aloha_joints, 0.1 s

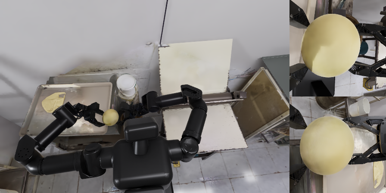R joints 87 -150 -76 -119 -84 27 -5, 332 164 181, 7 76 -65, 100 -10 -1, 73. L joints 126 86 121 -127 36 22 -60, 330 262 185, 1 -53 -85, -100 -1 0, 73. Camera -176 -20 1286, 53 -3 -85, -9 -100 -2
[2.206, 1.500, 2.106, -2.222, 0.637, 0.392, -1.051, 0.71, 1.523, -2.616, -1.324, -2.070, -1.463, 0.472, -0.081, 0.71]

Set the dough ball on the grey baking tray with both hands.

[2.216, 1.494, 2.091, -2.048, 0.609, 0.225, -1.140, 0.70, 1.562, -2.767, -1.358, -1.911, -1.447, 0.425, -0.066, 0.68]
